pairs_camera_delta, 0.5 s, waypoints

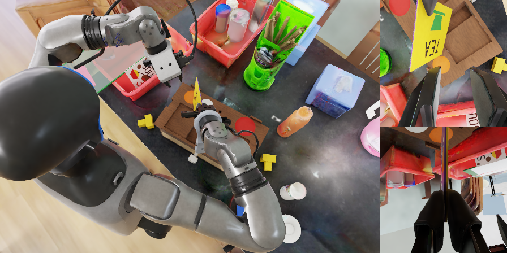R 28 -54 641, -15 -47 87, -99 6 -13, 3. L -41 -116 621, 31 58 75, -91 41 5, 27. Camera 809, -1 -35 -94

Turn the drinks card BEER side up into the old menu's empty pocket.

R: position x=-23 y=-5 z=+2 rotation rx=-6.1 ry=+7.8 rz=-13.7 grip=-3 | L: position x=+2 y=-6 z=-6 rotation rx=-0.1 ry=+1.0 rz=-1.5 grip=+1
